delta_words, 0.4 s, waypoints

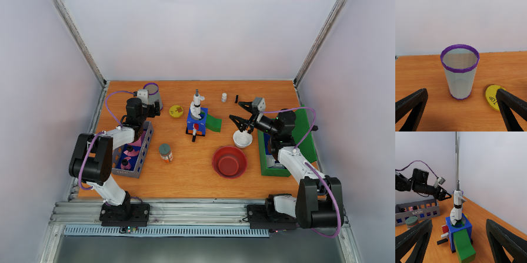R 144 680 492, -84 0 55, 55 -1 84, 68. L -247 806 642, 8 37 93, 100 0 -8, 91. Camera 966, -1 86 51, 100 1 0

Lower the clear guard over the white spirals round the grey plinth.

R tipaway 0 open 1 L left 7 up 5 away 29 tipaway 3 cw 2 open 1
